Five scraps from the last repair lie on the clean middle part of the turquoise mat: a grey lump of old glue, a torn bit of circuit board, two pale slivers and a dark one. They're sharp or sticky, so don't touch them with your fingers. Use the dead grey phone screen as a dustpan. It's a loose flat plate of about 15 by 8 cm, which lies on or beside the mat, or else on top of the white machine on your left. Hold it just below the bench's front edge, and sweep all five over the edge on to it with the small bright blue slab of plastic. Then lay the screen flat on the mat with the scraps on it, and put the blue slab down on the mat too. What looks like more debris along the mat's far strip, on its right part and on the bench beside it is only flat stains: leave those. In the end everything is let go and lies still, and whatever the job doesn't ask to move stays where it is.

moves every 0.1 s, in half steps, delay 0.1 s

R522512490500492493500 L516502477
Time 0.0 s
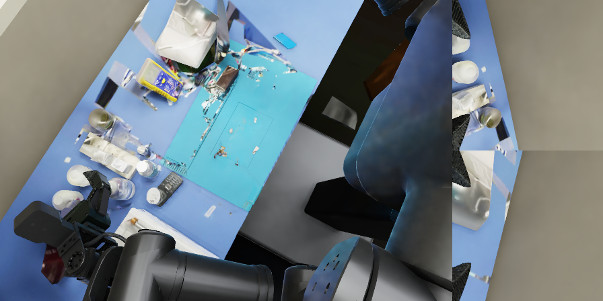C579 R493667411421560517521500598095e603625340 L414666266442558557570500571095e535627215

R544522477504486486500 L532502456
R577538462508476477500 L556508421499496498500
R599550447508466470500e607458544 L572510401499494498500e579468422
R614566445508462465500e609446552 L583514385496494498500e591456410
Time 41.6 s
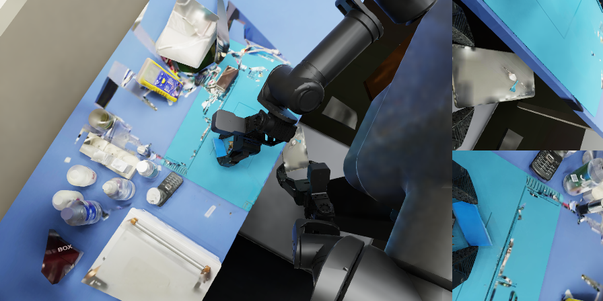C579 R498719295448585498514511599058e586624351 L557735289493571570600500509081e547619196

R552504514499512498490
R553504516501512497490
R554504513501512497490
R553502511499508498490
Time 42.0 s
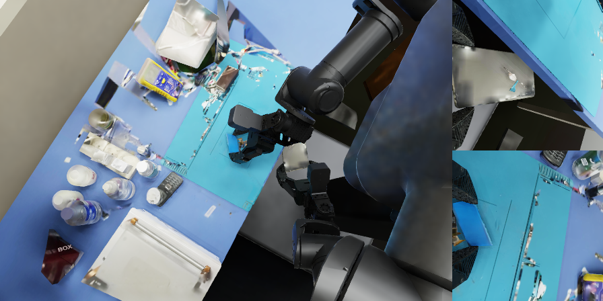C579 R507719298448585502521510597058e593623351 L557735289493571570600500509081e547619196

R553502511499506498490
R553502511
R555504507
R552502507500502500490
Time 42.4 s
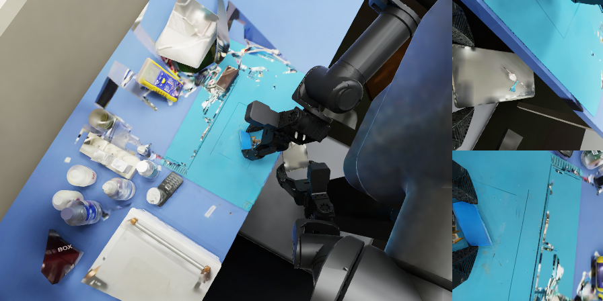C579 R518719300448586504525511596058e602622354 L557735289493571570600500509081e547619196

R553502508
R556504505499506498490
R554502506499510498490
R556502505499512498490
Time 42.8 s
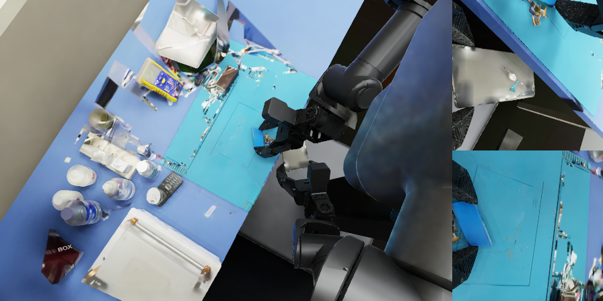C579 R527719302448585506529511595058e609619355 L557735289493571570600500509081e547619196

R556504505499512498490
R552504502499512498490
R549502501501510497490
R547502501501508497490
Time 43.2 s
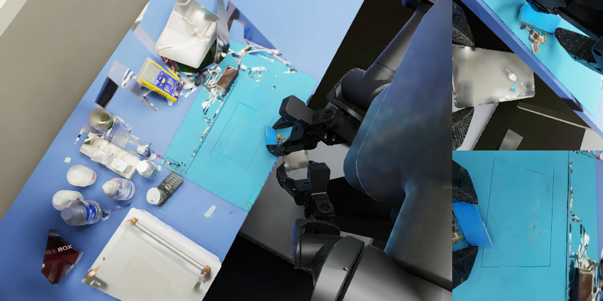C579 R536719303449585510537511592058e615618354 L557735289493571570600500509081e547619196

R544502500500508500490
R544502500
R548506500
R531488501
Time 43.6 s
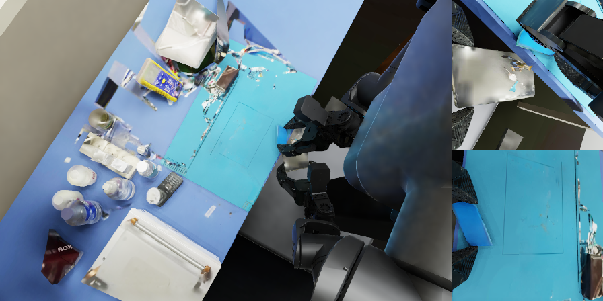C579 R545719303449585513541511591058e620616353 L557735289493571570600500509081e547619196

R513472499
R501476497
R501492497
hold
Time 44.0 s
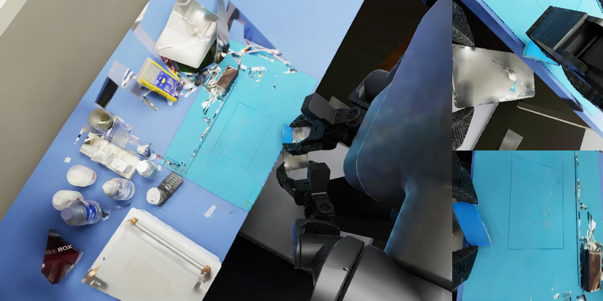C579 R546715303450585513541511591058e621614355 L557735289493571570600500509081e547619196

hold
hold
R499500519 L509500488
R497500539501500497490 L520500475
R494502569500500496490 L537502456
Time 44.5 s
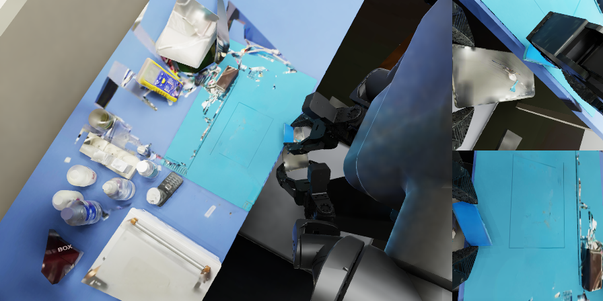C579 R547715305451586512541511591058e622613357 L558735288493570571600501509081e548619195

R485498590501500497490 L544504444
R484498611502500496490 L546496443
R485498617501498495490 L543486447
R481496619502498496490 L530460469
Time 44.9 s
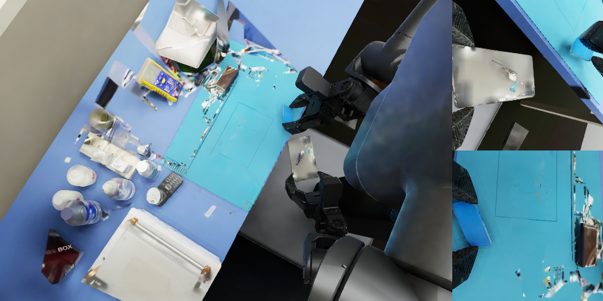C579 R546716324455589510540510591058e621607369 L565734277493571570600501509081e549615190

R484496616502500496490 L516436488
R485500594502500496490 L503422501
R485502578504500495490 L500420500
R489508545502500492490 L467444515
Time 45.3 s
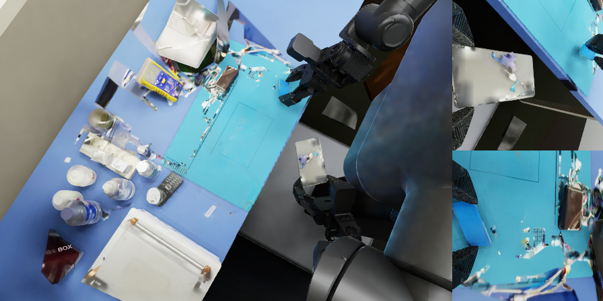C579 R545716341459591511540507591058e619601378 L566720276493571570600501509081e548609182

R489514525501500490490 L438470529e487488485
R489514513502500492490 L411490538e484502500
R486512508501500495490 L406498538
R489508504 L408502537
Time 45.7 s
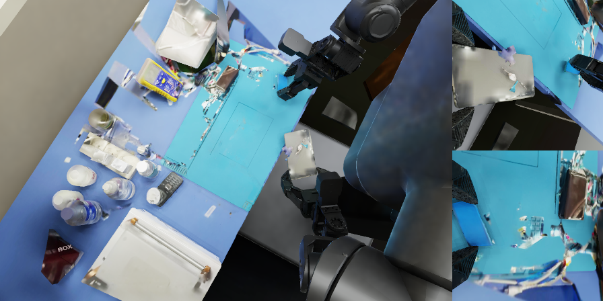C579 R545719344465593511540504592058e617601379 L555716282494571570600500508081e545607179

R491502505 L404502542
R496500505 L406502541
R496500505 L404500542
R496500505 L415500540
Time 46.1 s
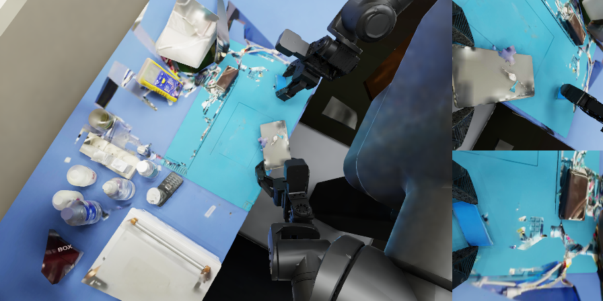C579 R544719344465593511540504592058e616602379 L538717289494571570600500508081e539611182

R496500505 L422500536
R496500505 L445506525
R498500504 L462514515e501514518
L482520508e507512517
